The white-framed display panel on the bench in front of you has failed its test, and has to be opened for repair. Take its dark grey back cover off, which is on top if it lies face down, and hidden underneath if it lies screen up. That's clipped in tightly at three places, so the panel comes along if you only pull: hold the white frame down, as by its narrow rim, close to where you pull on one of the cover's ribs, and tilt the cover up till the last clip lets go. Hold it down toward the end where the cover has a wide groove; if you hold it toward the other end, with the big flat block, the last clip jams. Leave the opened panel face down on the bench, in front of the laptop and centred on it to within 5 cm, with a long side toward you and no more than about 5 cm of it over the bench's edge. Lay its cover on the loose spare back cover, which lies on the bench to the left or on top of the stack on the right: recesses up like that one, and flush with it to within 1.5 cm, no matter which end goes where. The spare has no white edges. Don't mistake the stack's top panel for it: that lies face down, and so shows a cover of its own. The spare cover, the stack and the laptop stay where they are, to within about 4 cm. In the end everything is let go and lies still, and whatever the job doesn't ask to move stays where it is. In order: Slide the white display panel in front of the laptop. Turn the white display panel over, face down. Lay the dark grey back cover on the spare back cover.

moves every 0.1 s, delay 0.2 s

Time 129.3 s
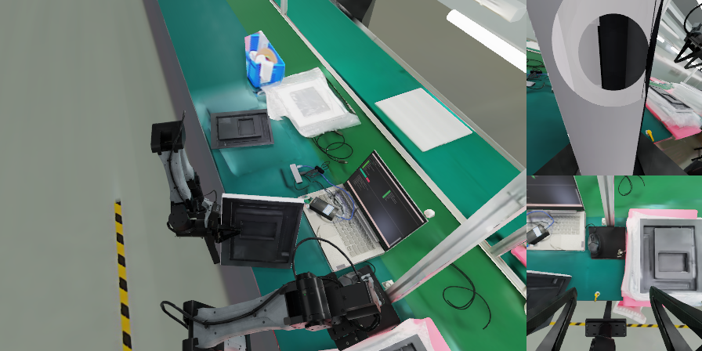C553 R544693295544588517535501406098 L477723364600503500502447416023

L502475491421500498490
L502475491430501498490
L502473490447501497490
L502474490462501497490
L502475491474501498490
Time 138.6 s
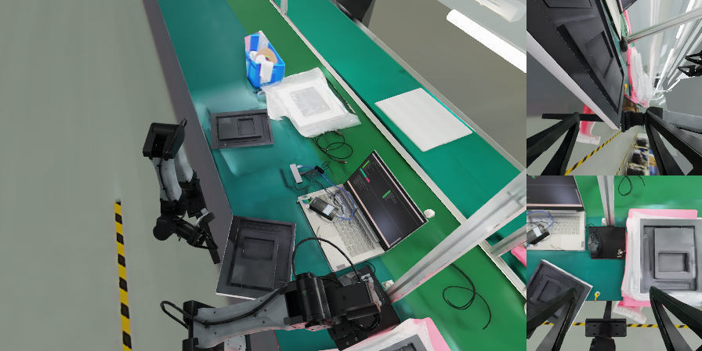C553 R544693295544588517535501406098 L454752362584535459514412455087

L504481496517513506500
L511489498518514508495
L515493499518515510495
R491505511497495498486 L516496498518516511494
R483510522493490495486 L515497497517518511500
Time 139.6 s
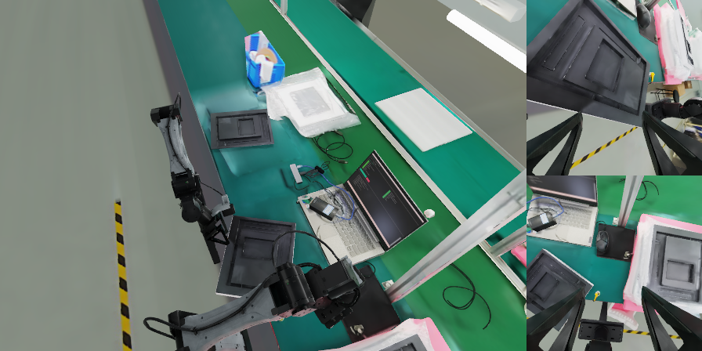C553 R537697307546587519552491415070 L466746368561571465517445418080

R481514518490493492485 L515498498514515508493
R483512515491495493493 L514496497512513507500
R482512512491495492485 L515495496511514507500
R480514513491494491485 L517496499512514508500
R482513510492495492493 L516497499511512506500
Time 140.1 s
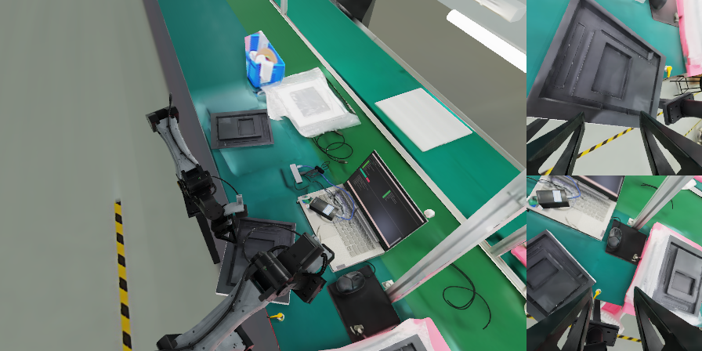C553 R528703317549585517565478427048 L472746370548583472513462408074

R482513507492495491486 L517496498511513506493
R479515508492494490486 L519496500512514507493
R481514506493494491494 L519496499510512505500
R481514506494495490486 L519497499510513505500
R481514506494495490486 L518497501511512506500
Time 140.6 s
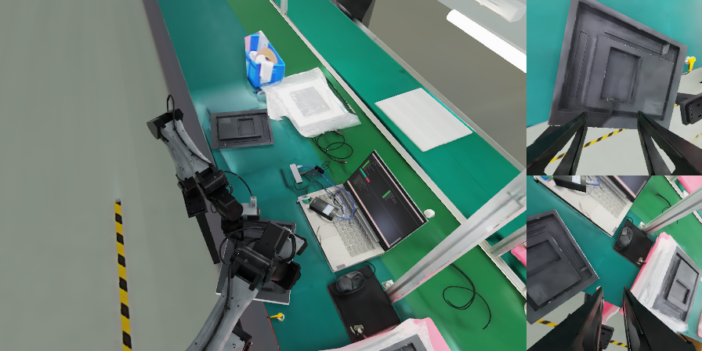C553 R516710324552584516575465444028 L479745373535592483506479402068

R481513507495495490493 L520497501511511506500
R491507502497499492500 L515498499507509503500
R494506500497500493486 L513499498505508502492
R494507500497500493486 L511499500505507502492
R492509501496499494500 L512499500505506503500
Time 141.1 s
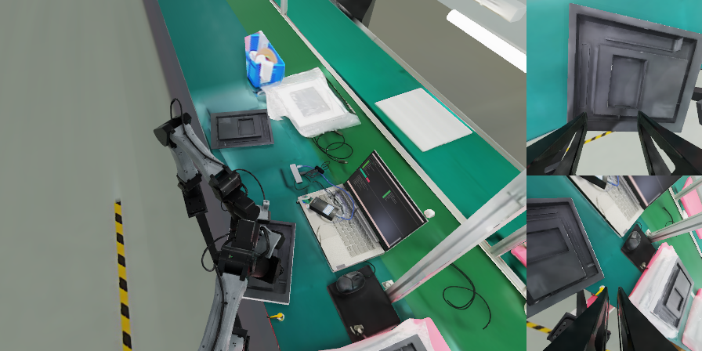C553 R508715328557581517577455455002 L484745374525596491497492400063

R494508500496499495500 L511499500505505502500
R496507500496500495500 L510499499504505502500
R497506499497500495500 L509500499504504501500
R497506500497500495500 L509500500504504501500
R497506499497500495500 L509500500504504501500
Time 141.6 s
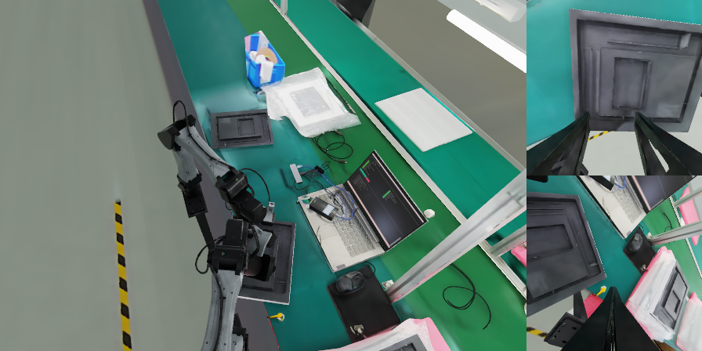C553 R503718329558579517578451461000 L486744375521598496492497400060

R497506499497500496500 L510500500504504501500
R499504498497500496500 L509500500503503501500
R501502498498501496500 L507501500
R502502497498502497500 L506501500
R503502497498502497500 L505501499
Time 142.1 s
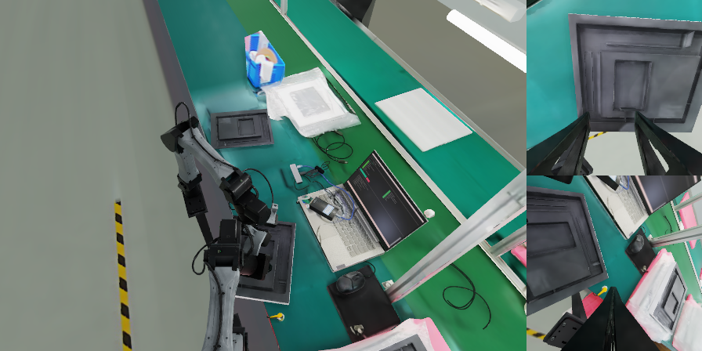C553 R501719330559579518578449464000 L488744375519598498490500401060

R503501497499501497500 L505501499
R503501497499501497500 L505501499
R502501497 L504501500
R501500498 L503500500
hold
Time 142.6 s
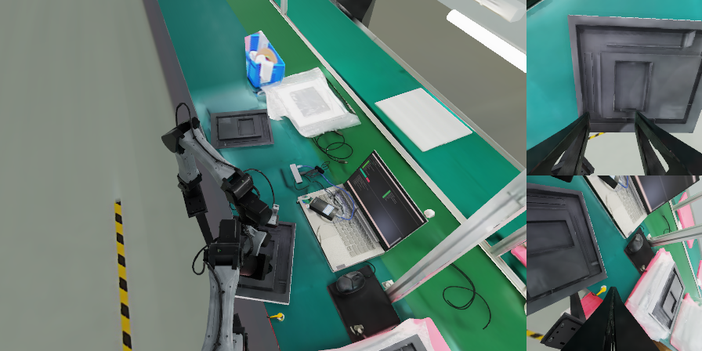C553 R502719330561578516577447464000 L488744375519598499489501401060

hold
hold
hold
R495502501496494497500 L499514504501501504500
R491504501492488494500 L498527507502502509500
R489506501489483492500 L495536509502503513500
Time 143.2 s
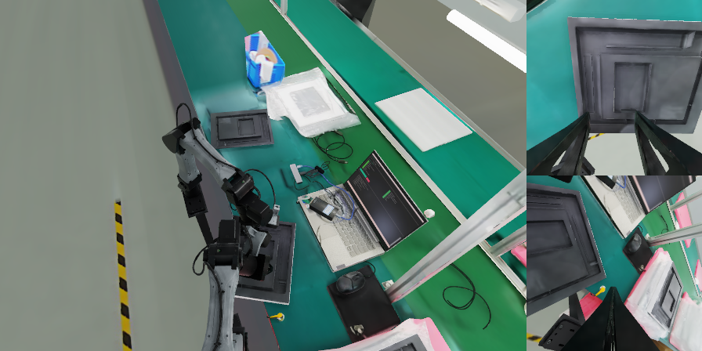C553 R501719330562577516576446465000 L489745375518598499488501401060

R489506501487481491500 L491539507500504514500
R489505502486481490500 L490534504499504513500
R489504502486480489500 L489531503499503512500
R489505502486480489500 L490526501499503509500
R489505502486480489500 L492522500498502506500
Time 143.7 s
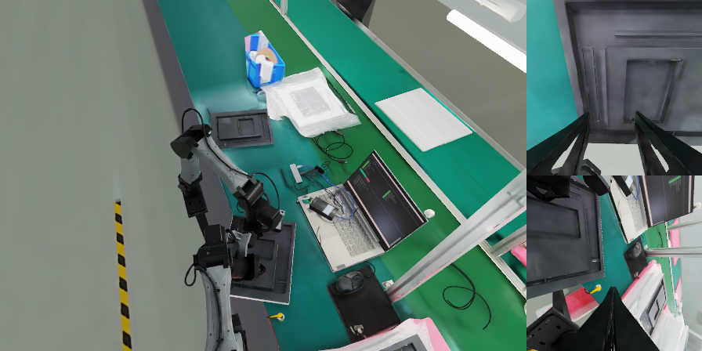C553 R495722330565573520575435492000 L490757379505600504486504401060

R489505502486480489500 L493518500498501504500
R489506502485480489500 L493517500499500504500
R489505502485480489500 L492517501499500504500
R488505503485480489500 L492517501499500504500
R488505503485480489500 L491513501499500504500
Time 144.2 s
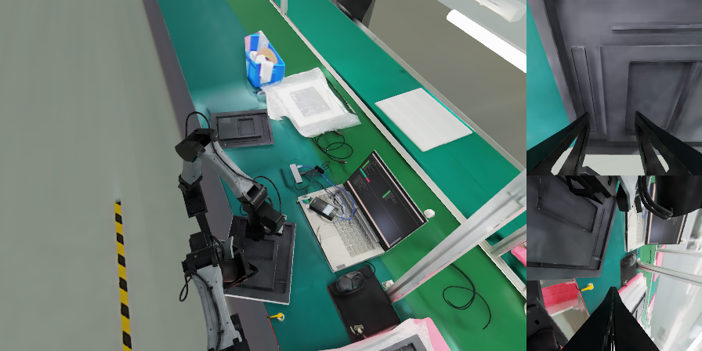C553 R490725331568568526564427523000 L491761378504600503484503401060

R488506502485480488500 L491511501499500504500
R488506502485480488500 L491509501499500504500
R488506502485480489500 L491509501499500504500
R488506502485480489500 L491508501499500503500
R488506502485479489500 L491508500499500503500
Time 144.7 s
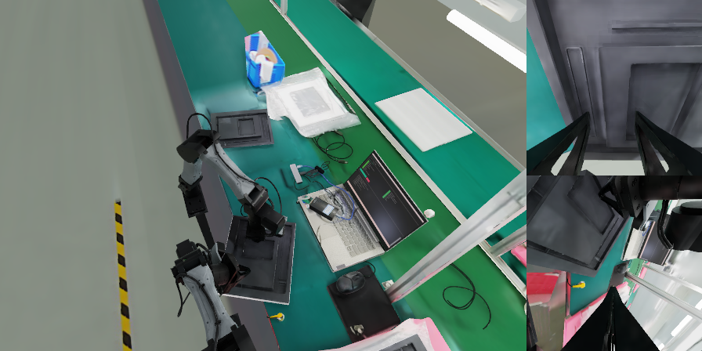C553 R484728332569564533545426550000 L491763378503600503484504401060

R487507503486480489500 L492506501499500503500
R487508504486481489500 L495503500
R486510507494493495500 L497502499
R486512509502505502500 L498501499
R485513511509514507500 L498501500
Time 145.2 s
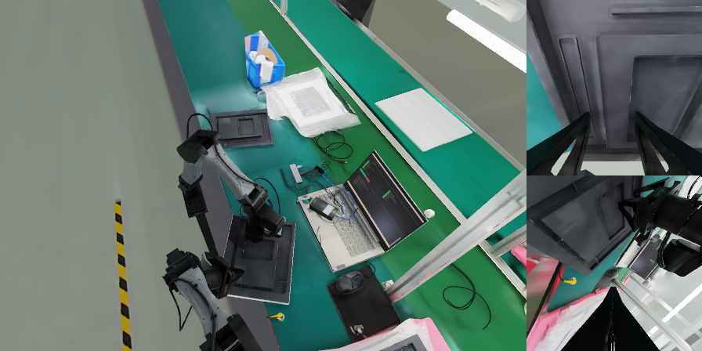C553 R479731332569562538522432570000 L490764379501600502484503401060

R482513513514518511500 L498501500
R480512514517520514500 L498501500
R479513514518522515500 L498501500
R480513513517521515500 L498501500
R481512512515519514500 L498501500
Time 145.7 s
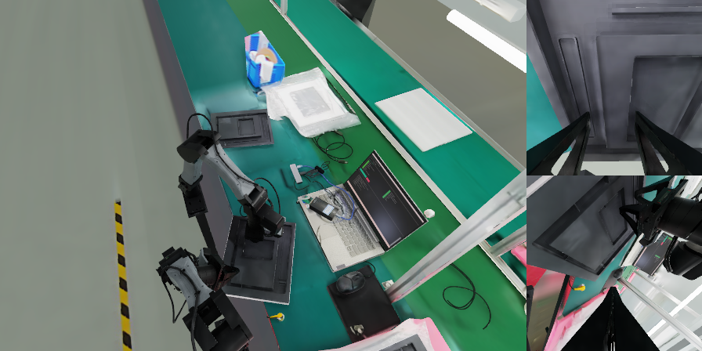C553 R475737335573561532537426557000 L490764379501600502485502401060

R483510509513516513500 L498501500
R486506508510512511500 L498501500
R487506507508510509500 L498501500
R487506508507509509500 L498501500
R487507508507509509500 L498501500
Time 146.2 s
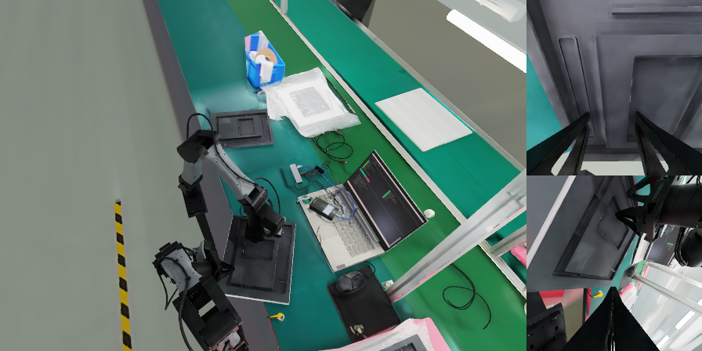C553 R471740338572563528552424538000 L490764379501600502485502401060

R486507508507510509500 L498501500
R487507508507510508500 L498501500
R488505507506508507500 L498501500
R490503506504505506500 L498501500
R491502506503503506500 L498501500
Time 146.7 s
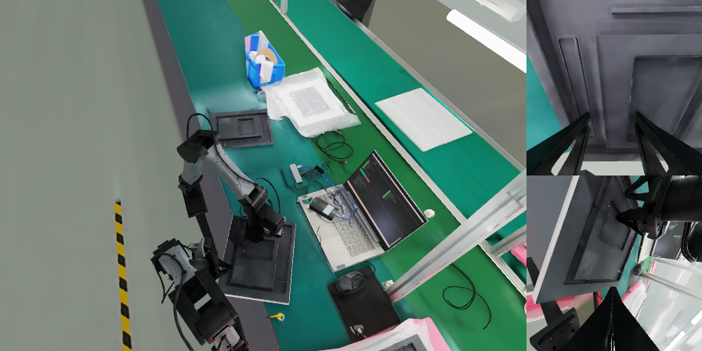C553 R469742339572565525559424527000 L490764379501600502485502401060

R492502506502502505500 L498501500
R492501505502502505500 L498501500
R493501505501502504500 L498501500
R494501504501501503500 L498501500
R497501502 L498501500
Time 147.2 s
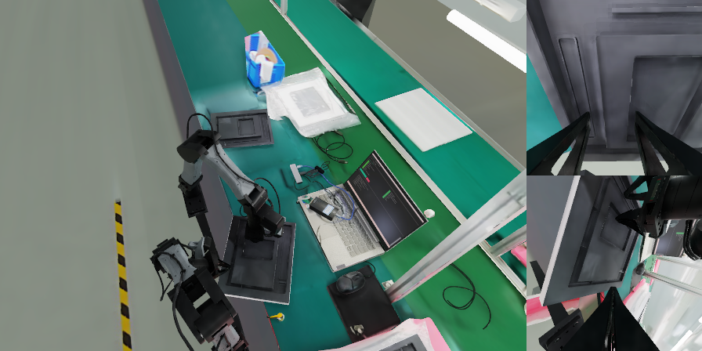C553 R468742340571566525562425524000 L490764379501600502485502401060

L498501500
L498501500
L498501500
L498501500500500500460
L498501500500500500460
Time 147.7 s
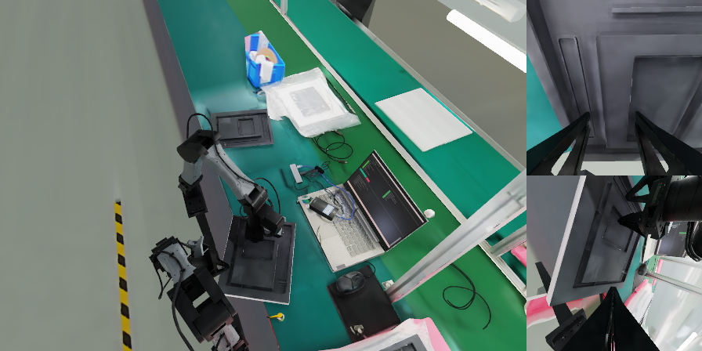C553 R467743340570567525563426524000 L490764379501600502485502401060

L498501504502500500462
L499501504503500500471
L499501504503500500471
L499501504503500500471
L499493504
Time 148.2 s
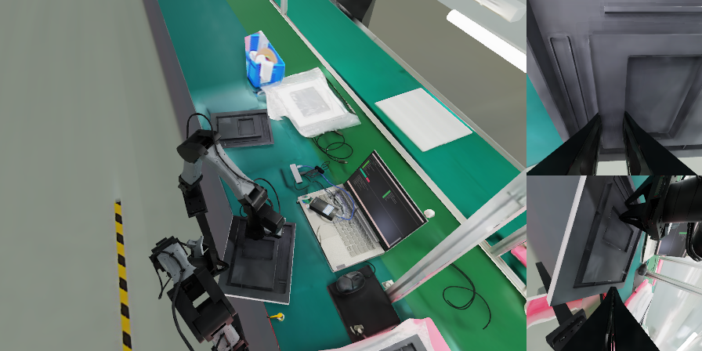C553 R467743340570567525563426524000 L489764377500600499485499401030

L499484504
L500479503
L501475502
L505477500500501497490
L508478497499501495490
L509479497499501495490
L509479497499501495490
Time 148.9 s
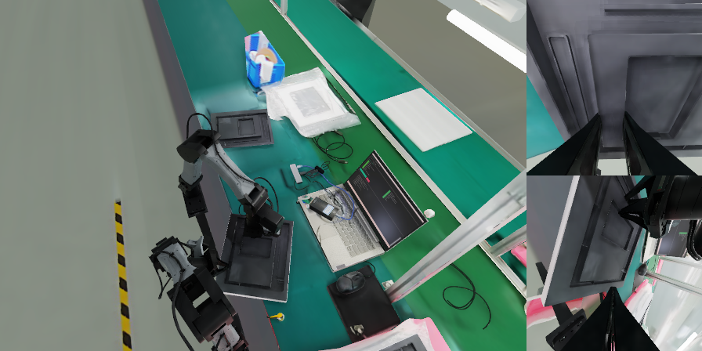C553 R467743340570567525563426524000 L487764379496600502485501401030

L509479497499501495490
L509479497499501495490
L510481496498501494490
L510484495498501494490
L509486494497500494490
L508488492496500495490
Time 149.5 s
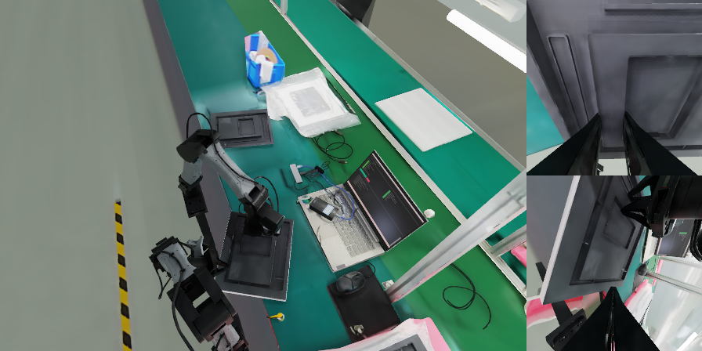C553 R467743340570567525563426524000 L487761381496600506484505401030

L506490492495500497490
L504493492496500498490
L502497494497500500490
L500500495
L499501496
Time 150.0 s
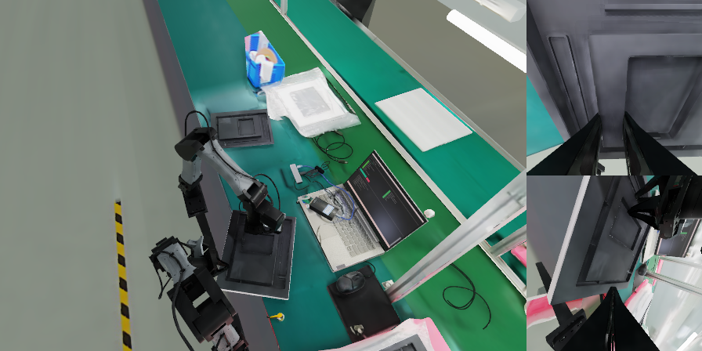C553 R467743340570567525563426524000 L489758380501600504484504401030

L499501497
L499502498
hold
hold
hold
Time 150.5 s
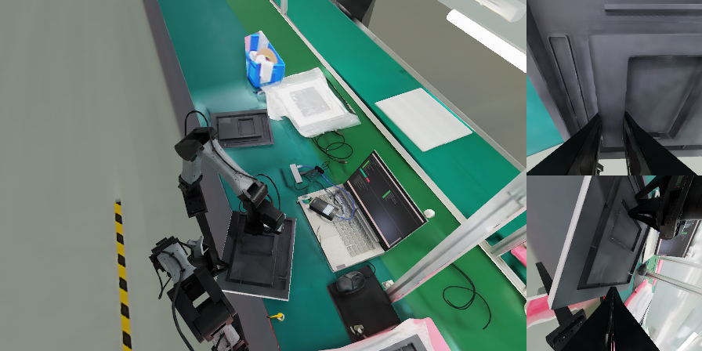C553 R467743340570567525563426524000 L489758379500600503484503401030

hold
L502499501500497500490
L504496502500494500490
L507497503500488500490
L509499506500483500490
L509501509501479501490
L510504511502477502490
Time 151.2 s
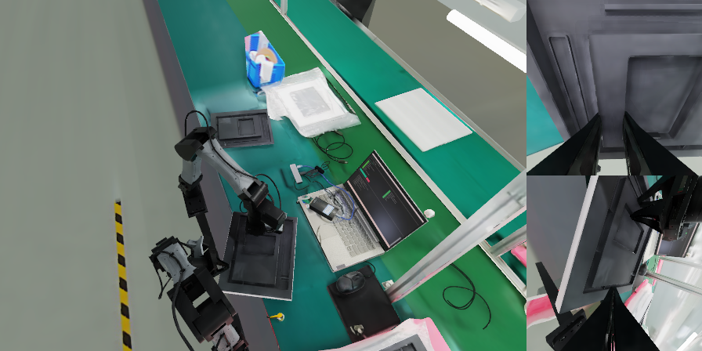C553 R467743340570567525563426524000 L491756378501600501490501401030

R499506514 L510505510502478502490
R498512528 L509507510502478503490
R500512526 L506509509503483503490
R502514527496499497500 L506509509503483503490
R501515531497499498500 L507508509503482503490
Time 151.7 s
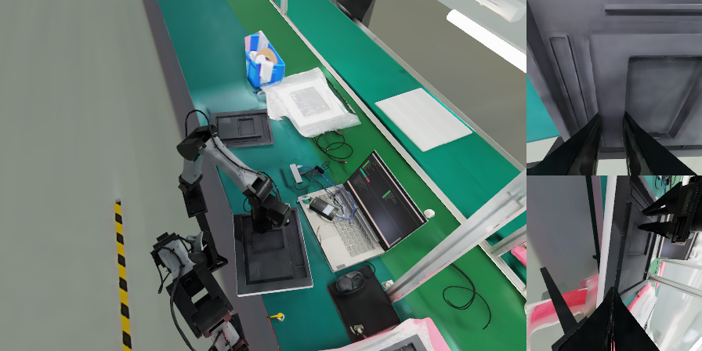C553 R466745347569568526564427521000 L495755380502600500514500401030

R501513527497499498500 L506508509503484503490
R502514526496499497500 L506507509503486502490
R500515530497499498500 L505508509503488502490
R501514527497499498500 L504508508503490502490
R502514523496499498500 L502513508503493502490
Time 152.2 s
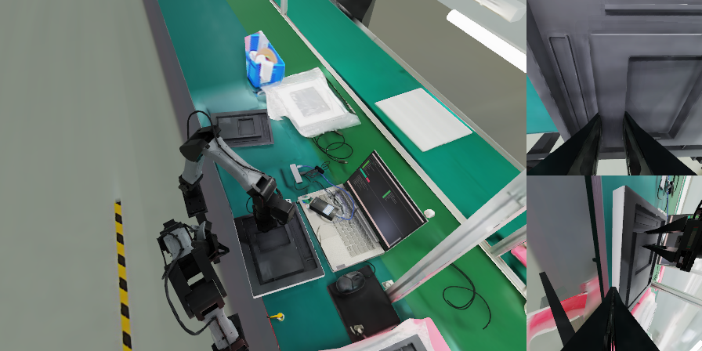C553 R465750360568568526565427521000 L497755381501600500529500404030

R502512521497499498500 L501516508503495502490
R501513521497499499500 L501519507503496502490
R502512516497499498500 L500520508504497502490
R502510512497499499500 L497520510504497503490
R504510507 L495521511505497504490
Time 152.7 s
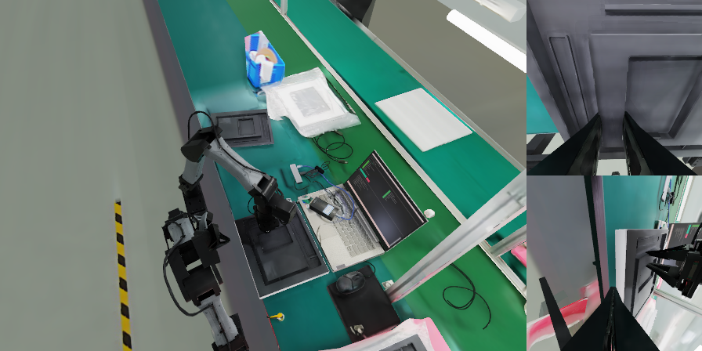C553 R465754370569568526564427523000 L499756380502600499532498405030

R506510505 L495523511505497504490
R507511503 L494525512505497504490
R508512502497500498500 L493526512505497504490
R508513500497500498500 L492525513505497504490
R509514499496500498500 L491526513505497505490
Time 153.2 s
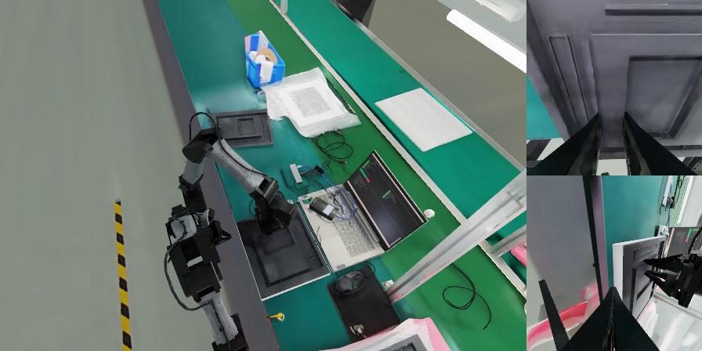C553 R466756373568568527564427522000 L500758380503600498532497405030

R508513497496500498500 L491523513505497505490
R507512494495500498500 L491521513505497505490
R506511493495500498500 L491519513505497504490
R506511492495501498500 L492518513505497504490
R505512492495501498500 L491518513505497504490
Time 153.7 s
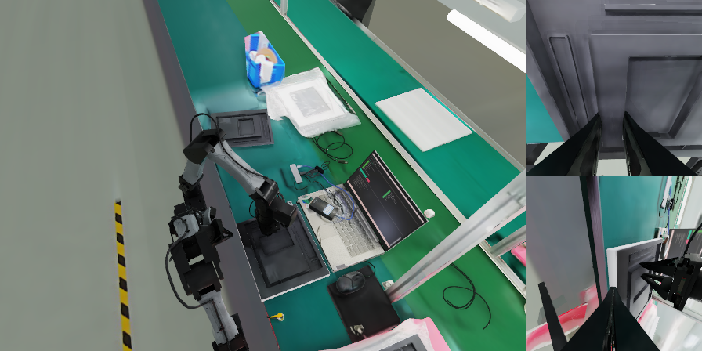C553 R467757375568568528564427522000 L500760380502600498532497405030

R505511493496501498500 L493515512505498504490
R504509493496501498500 L496509509504499502490
R503505495 L500504505
R502503498 L499503504
R501501498 L499502504
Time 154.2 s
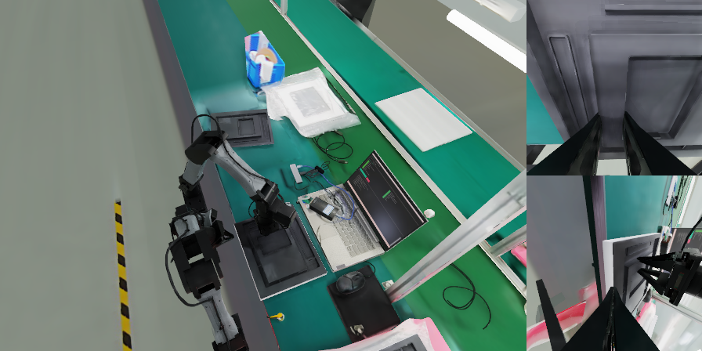C553 R468759374569568526563426524000 L498764382498600500535500406030

R501501498 L499502504
L499502504
L499502504
L499502504
L499502504
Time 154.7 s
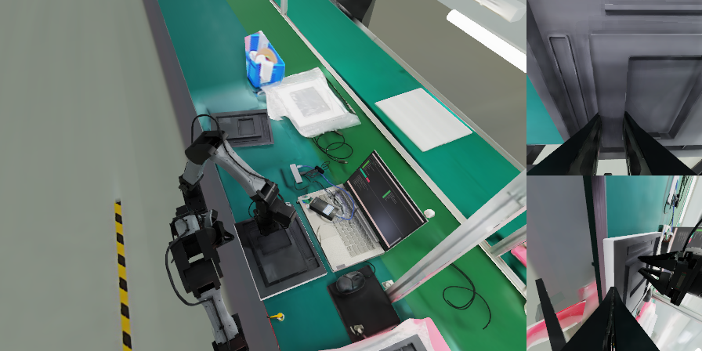C553 R468759373569568525563426524000 L498764382498600500535500406030

L500502504
L500502504
L500502504
L500502503
L500502503
L499502503
L500502503
L500502503
L500502503
L500501503
R501504501 L500501503
R503507501 L500501503
R506509502 L500501503
R508508504 L500501503
R508507505 L500501503
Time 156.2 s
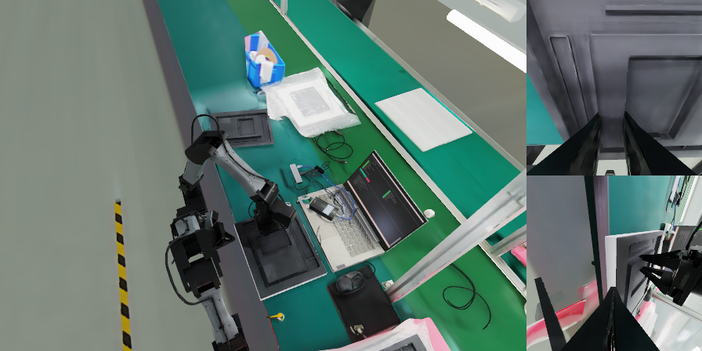C553 R469761373570568524563426524000 L498764382498600500535500406030

R505504504 L500501503
R504504504 L500501502
R504504505 L500501502
R505503505 L500501502
R505503504 L500501502
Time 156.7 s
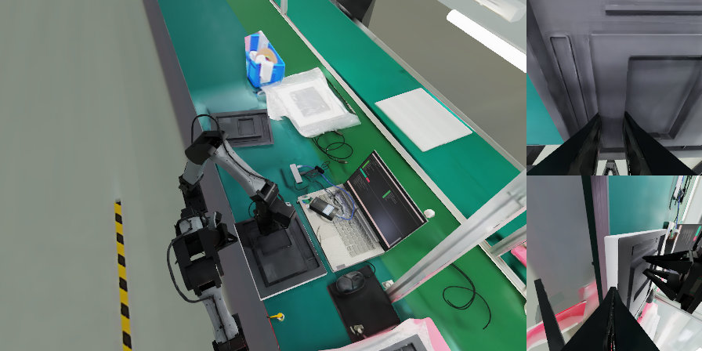C553 R472764373570568524563426524000 L498764382498600500535501406030

R504503504 L500501502
R503502504 L500501502
R502502503 L500501502
R502501503 L500501502
R502501503 L500501502
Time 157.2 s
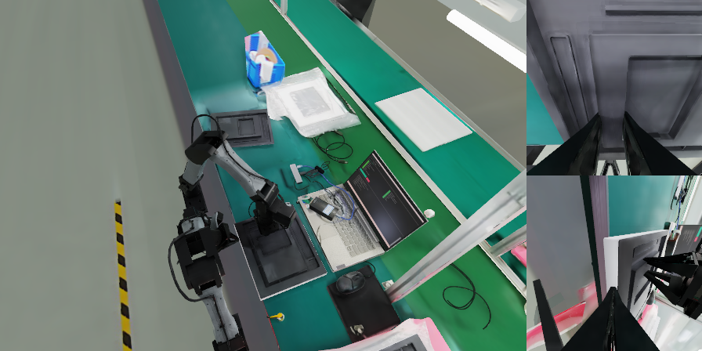C553 R473765374570568524563426524000 L498764382498600500535501406030

R502501503 L500501502
R502501503 L500501502
R502501503 L500501502
R502501502 L500501502
R502501502 L500501502
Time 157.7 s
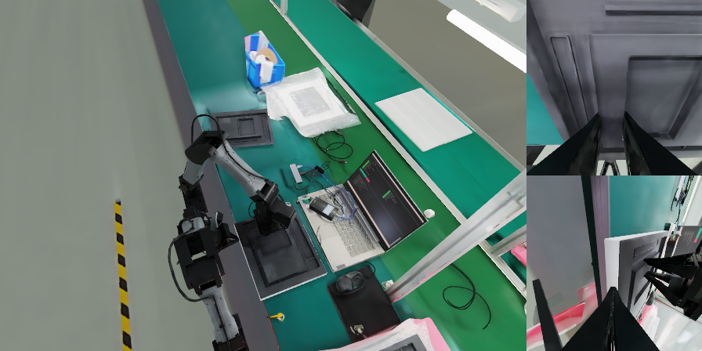C553 R472765374569568525563426525000 L498764382499600500535501406030

R504502503 L499501502
R506503504 L498501501
R507503504 L495499500
R508504503 L493497500500500501490
R509503503 L493495500500500502490
